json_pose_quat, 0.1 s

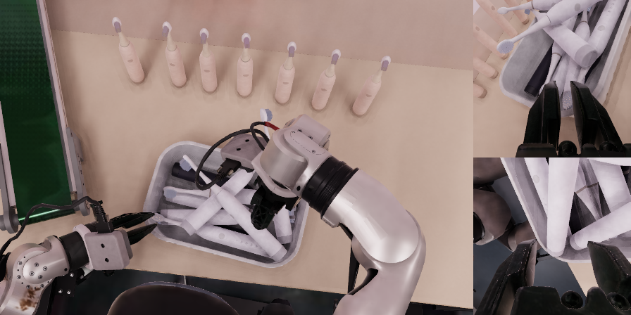R 238 -56 122, -36 14 -92, 81 -44 -38, 42. L 200 114 96, 56 -72 -41, -81 -37 -45, 9. Camera 71 -41 972, 27 5 -96, 18 -98 0
{"right": {"position": [0.238, -0.056, 0.122], "rotation": [0.155, -0.840, -0.505, 0.119], "gripper": 0.042}, "left": {"position": [0.200, 0.114, 0.096], "rotation": [0.105, 0.636, -0.549, 0.531], "gripper": 0.009}}

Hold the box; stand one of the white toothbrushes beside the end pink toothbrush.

{"right": {"position": [0.232, -0.047, 0.101], "rotation": [0.157, -0.841, -0.503, 0.124]}, "left": {"position": [0.204, 0.114, 0.081], "rotation": [0.107, 0.634, -0.552, 0.531]}}
